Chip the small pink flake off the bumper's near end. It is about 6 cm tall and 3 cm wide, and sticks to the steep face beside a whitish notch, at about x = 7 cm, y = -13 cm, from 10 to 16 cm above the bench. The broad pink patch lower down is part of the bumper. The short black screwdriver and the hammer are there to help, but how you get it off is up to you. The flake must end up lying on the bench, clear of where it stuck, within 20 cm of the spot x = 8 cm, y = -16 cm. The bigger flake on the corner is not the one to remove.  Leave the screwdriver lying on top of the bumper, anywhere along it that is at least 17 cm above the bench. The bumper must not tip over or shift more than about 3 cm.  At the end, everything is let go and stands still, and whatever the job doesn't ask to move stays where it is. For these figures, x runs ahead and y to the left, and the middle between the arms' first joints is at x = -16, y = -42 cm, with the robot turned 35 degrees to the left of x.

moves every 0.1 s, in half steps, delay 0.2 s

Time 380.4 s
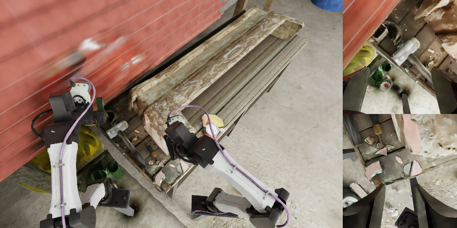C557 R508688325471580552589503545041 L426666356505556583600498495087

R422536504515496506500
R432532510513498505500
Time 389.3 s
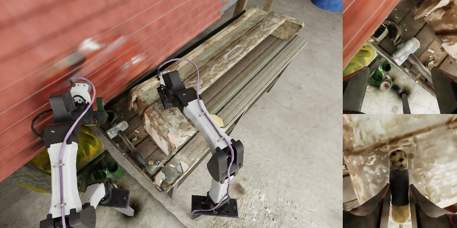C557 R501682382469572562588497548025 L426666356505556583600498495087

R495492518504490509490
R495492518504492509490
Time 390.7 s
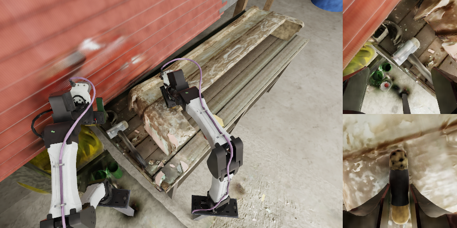C557 R503685386466571561587498550025 L426667356505556583600498495087

R496498500
R499498497
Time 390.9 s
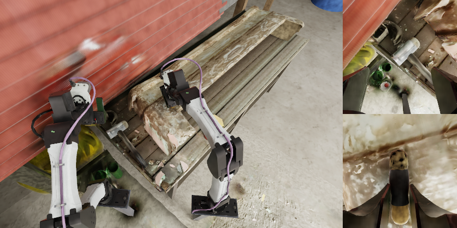C557 R503685387464570561586499551025 L426667356505556583600498495087

R500498496
R500498496
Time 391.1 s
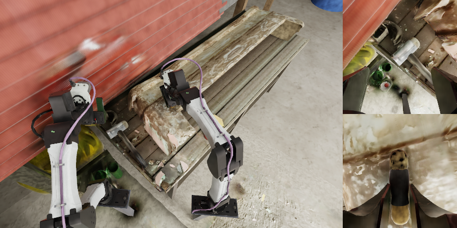C557 R502685387464570561586500552025 L426667356505556583600498495087

R502498497
R502498497
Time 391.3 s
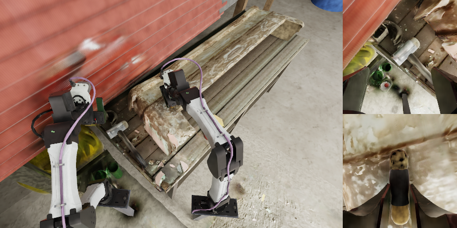C557 R502685387463570561586500552025 L426667356505556583600498495087

R502498497
R502498497
R502498497
R502498497
R502498497
R502498497
R502498497
R502498497
R502498497
R502498497
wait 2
R502498497498500499522 L522520506504512498460
R502498497498500499522 L543540513507522495460
R502498497500500500519 L548540516510524494470
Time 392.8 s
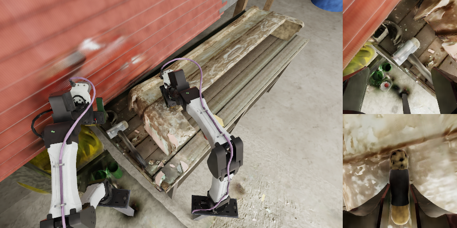C557 R502685387463570561586500552026 L426667356505556583600498495073

L563530522518532492494
L568520530527536493500
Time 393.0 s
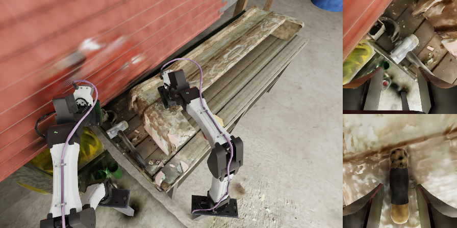C557 R502685387463570561585500552045 L428673356508558581600497492047

L563514527527534493500
R510482487 L567516529527536493500
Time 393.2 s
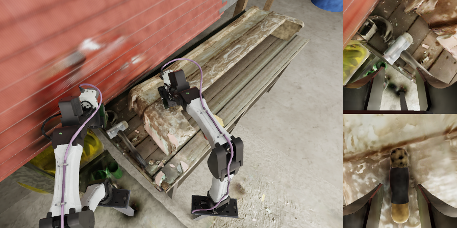C557 R502685387463570561585500552045 L433679357516556581599494484043

R519464471 L569514532530540492500
R521460468 L564512529526536494500
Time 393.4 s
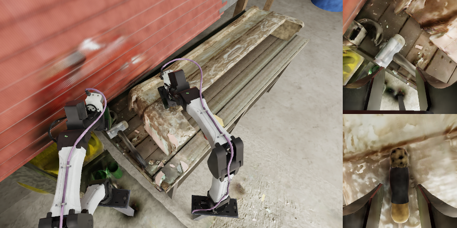C557 R502685386463571561585500552045 L437682358521555581598493479043

R525446459503500499540 L567514529527538493500
R528444454503500499540 L573514530530540492500
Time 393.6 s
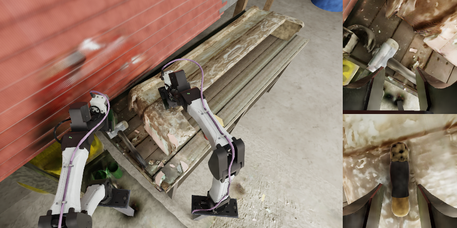C557 R504683384463571560585500552045 L441686359529552581595492472043

R524454461501500498525 L566514526527536493500
R529450457 L568518527526538492500
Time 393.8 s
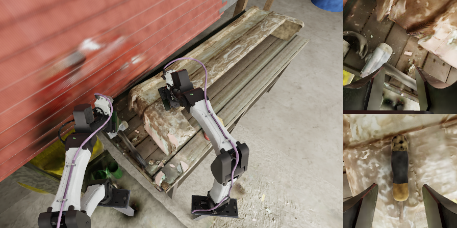C557 R506679381463571561586500552073 L445689361535548580593491464043

R531444453 L570518531527540493500
R528446459 L566518526525536493500
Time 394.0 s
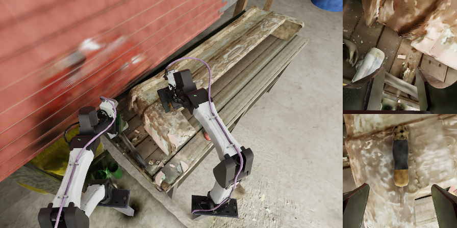C557 R508675376464571560586500551086 L450693362544544578589490456043

R517452475 L568520522526538492500
R507464492506498501500 L565514523528536491500
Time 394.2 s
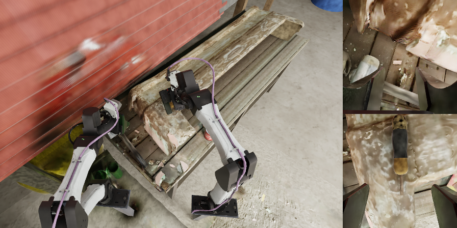C557 R511673372465572559586500551086 L455698364551542575585489449043

R501476503 L565514523527536493500
R499480506506498501500 L550502517525528493500
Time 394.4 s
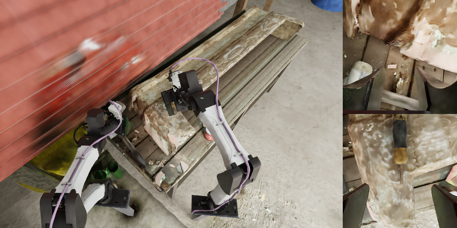C557 R512671371465572560586500551086 L457700365555539574582489444043

R498478508506498501500 L544492516525526493500
R498478508506498501500 L539490513524524495500
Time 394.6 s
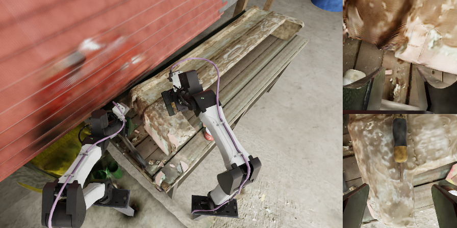C557 R512671370465573559586500551086 L462705366561536570577489438043

R498478508506498501500 L539500508519524495500
R496488507 L537504503516522496500
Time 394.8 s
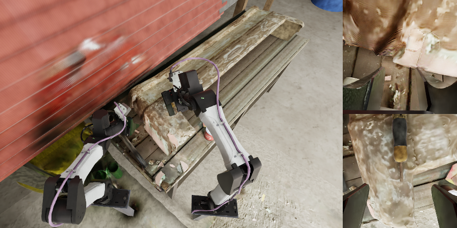C557 R512670370465572560586500551086 L463704367563533570576491435043

R497498505 L533502503514520496500
R496502502 L531498502514518496500
